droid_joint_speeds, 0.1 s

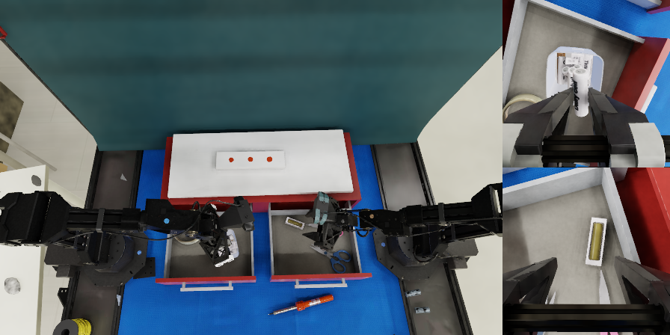R joints -11 -13 60 -11 1 16, 64 -144 74, 14 64 -76, 97 -26 -4, 57. L joints 1 -7 23 -1 60 -19, 3 105 173, 1 -25 -97, -94 -34 8, 12. Camera -158 30 1012, 41 0 -91, -2 -100 0

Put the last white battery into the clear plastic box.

[0.01, 0.02, 0.00, -0.04, 0.00, 0.04, 0.10, 0.01, 0.00, 0.00, 0.00, 0.00, 0.00, 0.88]
